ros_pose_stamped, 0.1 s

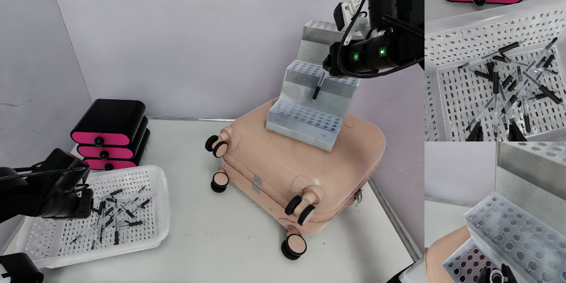R 390 -254 446, 84 17 -52, 21 -98 0, 9. L 194 334 136, 54 2 -84, 4 -100 0, 22. Camera -176 8 685, 76 1 -65, 3 -100 2
right_pose: {position: {x: 0.3895, y: -0.2536, z: 0.4462}, orientation: {x: -0.866, y: -0.090, z: -0.489, w: 0.050}}
right_gripper: {position: 0.0087}
left_pose: {position: {x: 0.1945, y: 0.3342, z: 0.1361}, orientation: {x: -0.960, y: -0.018, z: -0.281, w: 0.004}}
left_gripper: {position: 0.0222}

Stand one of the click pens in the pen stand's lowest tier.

right_pose: {position: {x: 0.3897, y: -0.2540, z: 0.4462}, orientation: {x: -0.866, y: -0.090, z: -0.489, w: 0.050}}
right_gripper: {position: 0.0000}
left_pose: {position: {x: 0.1934, y: 0.3323, z: 0.1359}, orientation: {x: -0.961, y: -0.017, z: -0.275, w: 0.006}}
left_gripper: {position: 0.0236}
